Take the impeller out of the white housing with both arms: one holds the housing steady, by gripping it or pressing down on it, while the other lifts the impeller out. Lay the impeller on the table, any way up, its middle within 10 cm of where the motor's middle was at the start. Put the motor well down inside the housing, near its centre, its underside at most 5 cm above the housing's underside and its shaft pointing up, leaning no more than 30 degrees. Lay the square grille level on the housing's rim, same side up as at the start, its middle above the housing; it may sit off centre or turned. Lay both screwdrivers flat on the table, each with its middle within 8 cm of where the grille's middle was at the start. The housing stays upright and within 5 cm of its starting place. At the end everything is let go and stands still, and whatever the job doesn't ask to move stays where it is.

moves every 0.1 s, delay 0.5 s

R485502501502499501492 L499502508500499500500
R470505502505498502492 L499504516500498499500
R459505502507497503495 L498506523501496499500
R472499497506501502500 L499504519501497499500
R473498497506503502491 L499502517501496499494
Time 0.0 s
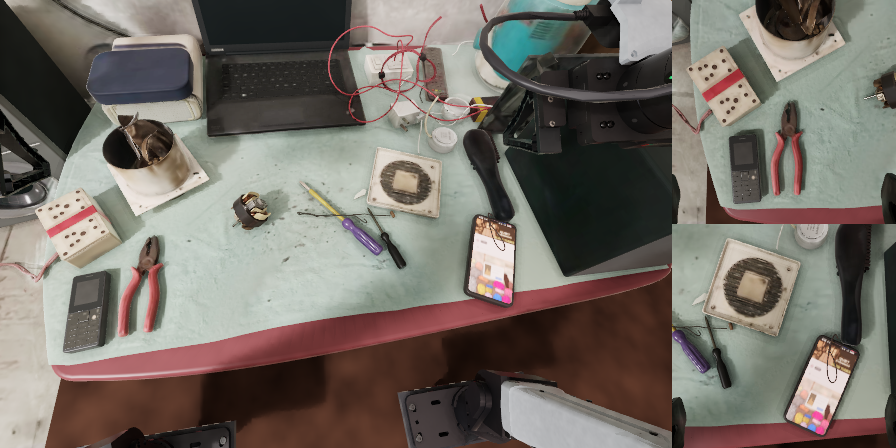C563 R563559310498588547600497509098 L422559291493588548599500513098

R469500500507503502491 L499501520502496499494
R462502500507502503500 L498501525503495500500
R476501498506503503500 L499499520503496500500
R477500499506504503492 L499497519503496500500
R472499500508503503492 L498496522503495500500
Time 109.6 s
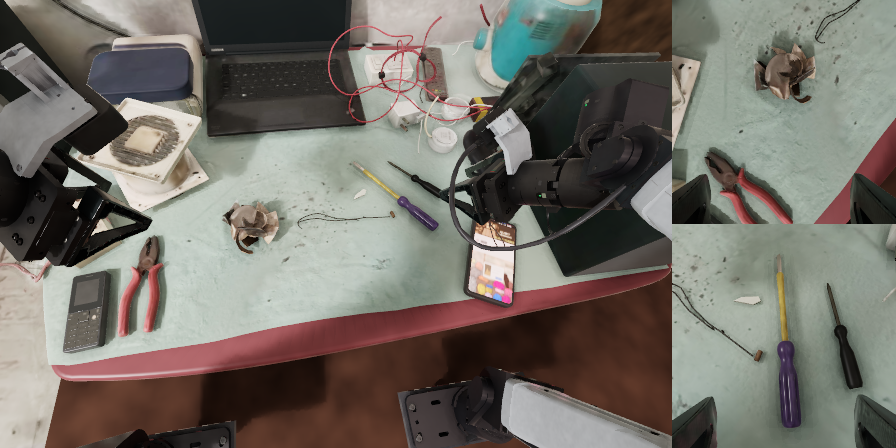C563 R553597319452571552575503566068 L446572291536585539577497436068

R504485505505500497500 L500488495504498499500
R503485505505500497500 L501489496503498499500
R503486505504500498500 L500491497502498499500
R504486505504500498500 L500492497502498499500
R503485505505500498500 L500492498502498499500
R503485505505500498500 L500492498502498499500
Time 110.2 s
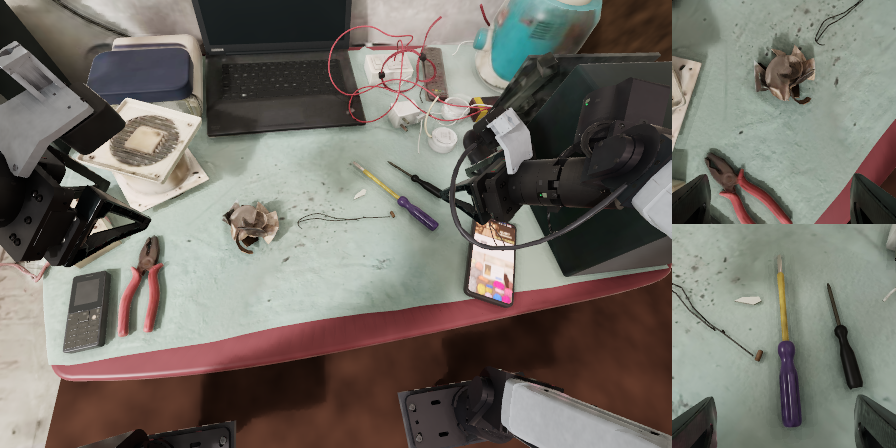C563 R553597319452571551575503566068 L446571291536584541577498436068

R503486505504500498500 L500492498502498499500
R503486505504500498500 L500491498502498499500
R504485505505500498500 L500492498502498499500
R503485505505500498500 L500491498503499499500
R503486505504500498500 L500491499503499499500
R504485505504500498500 L500492499503499500500
R504485505505500498500 L500492499
R503485505505500498500 L500492499
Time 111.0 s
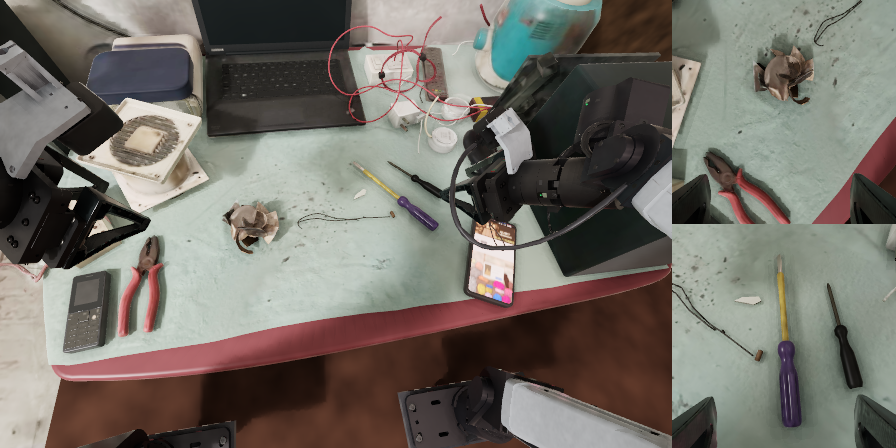C563 R553597319452571551575503566068 L446571291536584540578497437068

R503486505505500498500 L500492499
R503486505505500498500 L500492499
R503486505504500498500 L500492499
R503486505504500498500 L500493499
R504486505505500498500 L500494500
R504486505505500498500 L500496500
R503486505505500498500 L499497501
R503486505505500498500 L499497501
R503486505504500498500 L500497500
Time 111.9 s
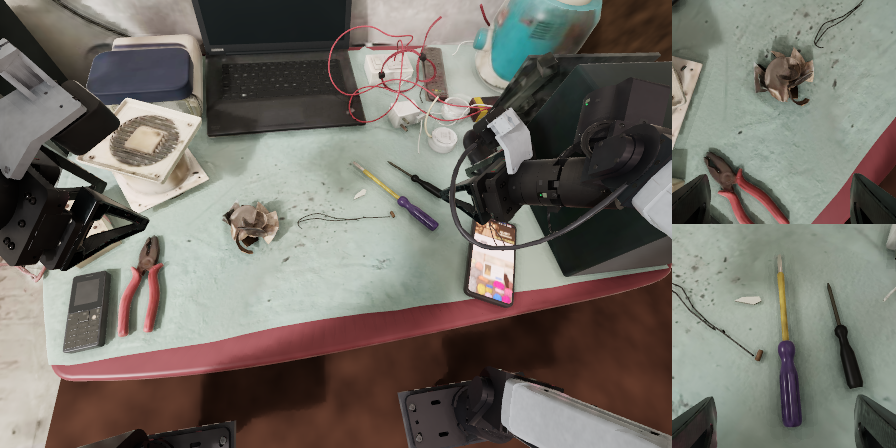C563 R553597319452571551575503566068 L447570290536583542578498438068

R503486505504500498500 L500498500
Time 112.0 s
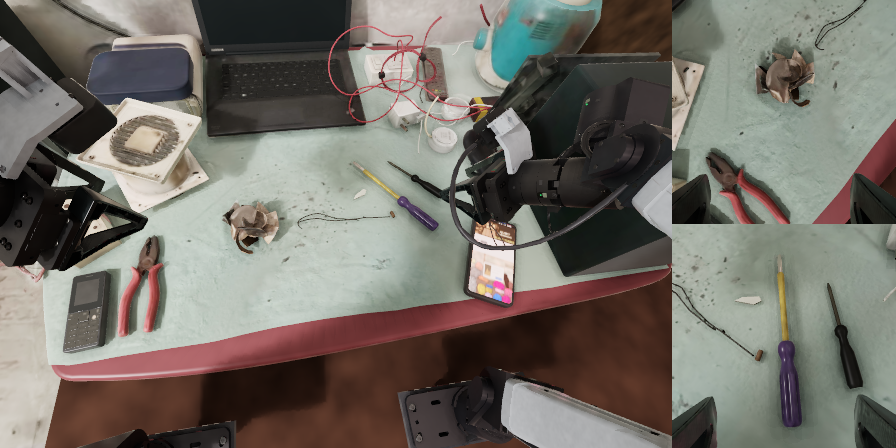C563 R553597319452571551575503566068 L447569290536583542578498438068

done
